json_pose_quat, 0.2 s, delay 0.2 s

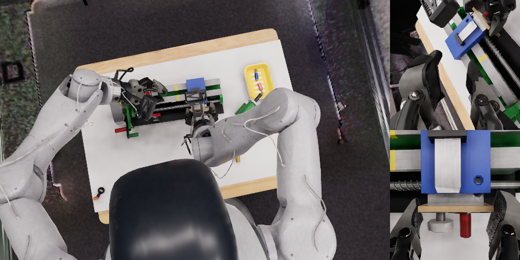R 413 -121 69, 67 -2 -74, -5 -100 -2, 76. L 453 -7 213, -9 -84 -53, -63 46 -62, 25. Camera 155 -49 1361, 14 -3 -99, -20 -98 0
{"right": {"position": [0.413, -0.121, 0.069], "rotation": [0.002, 0.932, -0.028, 0.362], "gripper": 0.076}, "left": {"position": [0.453, -0.007, 0.213], "rotation": [0.200, 0.276, -0.830, 0.441], "gripper": 0.025}}

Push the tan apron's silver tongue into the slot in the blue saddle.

{"right": {"position": [0.415, -0.121, 0.069], "rotation": [0.001, 0.931, -0.029, 0.364], "gripper": 0.035}, "left": {"position": [0.453, -0.007, 0.212]}}
